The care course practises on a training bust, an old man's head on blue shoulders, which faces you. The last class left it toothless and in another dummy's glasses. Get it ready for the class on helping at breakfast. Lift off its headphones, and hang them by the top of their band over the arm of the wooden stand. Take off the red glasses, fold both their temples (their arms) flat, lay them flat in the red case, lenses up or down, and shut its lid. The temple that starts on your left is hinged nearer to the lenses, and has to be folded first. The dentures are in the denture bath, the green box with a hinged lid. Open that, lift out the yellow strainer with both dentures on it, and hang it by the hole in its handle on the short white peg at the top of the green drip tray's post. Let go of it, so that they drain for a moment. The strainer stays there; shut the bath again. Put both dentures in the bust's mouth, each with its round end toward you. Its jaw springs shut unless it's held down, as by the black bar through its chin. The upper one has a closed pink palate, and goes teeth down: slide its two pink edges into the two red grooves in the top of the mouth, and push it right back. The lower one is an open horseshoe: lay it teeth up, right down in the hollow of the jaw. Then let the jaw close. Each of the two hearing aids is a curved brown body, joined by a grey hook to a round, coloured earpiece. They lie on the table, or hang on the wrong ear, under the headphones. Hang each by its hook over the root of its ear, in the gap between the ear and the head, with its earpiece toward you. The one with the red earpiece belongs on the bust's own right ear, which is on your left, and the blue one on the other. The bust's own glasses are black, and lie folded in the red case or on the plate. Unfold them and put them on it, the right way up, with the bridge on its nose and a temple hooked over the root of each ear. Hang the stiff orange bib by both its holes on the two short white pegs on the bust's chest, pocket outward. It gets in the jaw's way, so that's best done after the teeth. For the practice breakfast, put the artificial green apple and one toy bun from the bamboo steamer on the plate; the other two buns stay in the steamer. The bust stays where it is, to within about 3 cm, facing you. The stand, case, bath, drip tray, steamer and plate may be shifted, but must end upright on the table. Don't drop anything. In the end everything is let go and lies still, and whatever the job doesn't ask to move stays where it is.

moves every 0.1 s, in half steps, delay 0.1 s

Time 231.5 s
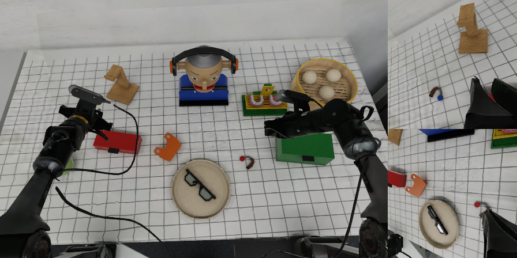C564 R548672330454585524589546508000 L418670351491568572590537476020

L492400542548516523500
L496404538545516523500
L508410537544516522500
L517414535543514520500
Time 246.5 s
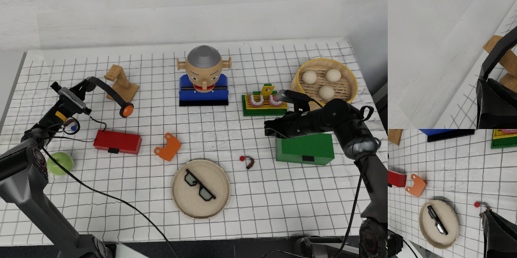C564 R548672330454585524589546508000 L402678384540507591555578470005

L491512522
L491512522
L493514518
L493512513
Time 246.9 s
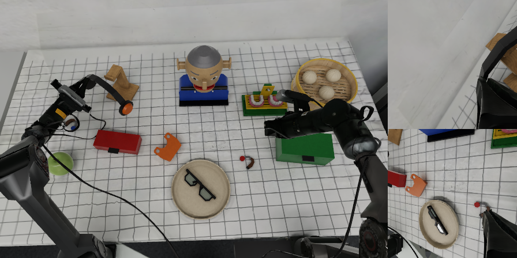C564 R548672330454585524589546508000 L402679387542506591554579470005

L492512509
L490512507
L492510506
L492510506
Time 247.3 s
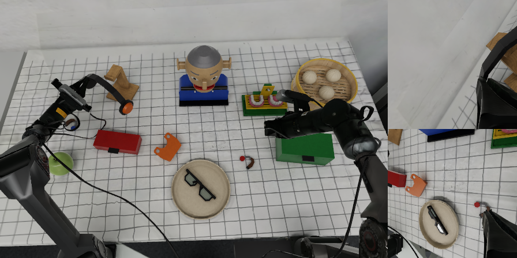C564 R548672330454585524589546508000 L402679388542506591554579470005

L492508506
L495504504
L497502502
hold
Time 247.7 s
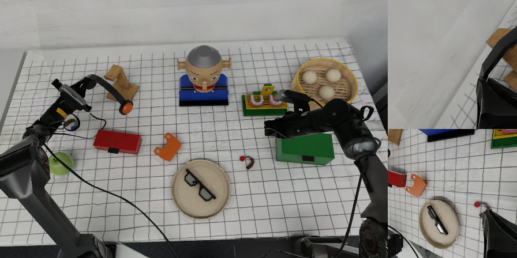C564 R548672330454585524589546508000 L401680388541507591554578469005

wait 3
L505498509502486499496
L509498518503472498496
L515500523504466499496
L517496525504464499496
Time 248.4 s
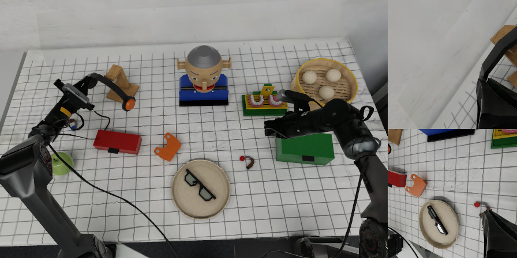C564 R548672330454585524589546508000 L401681390535507593557578473005

L514494527504472502496
L511494527504480502496
L503494518502490503496
L502498516
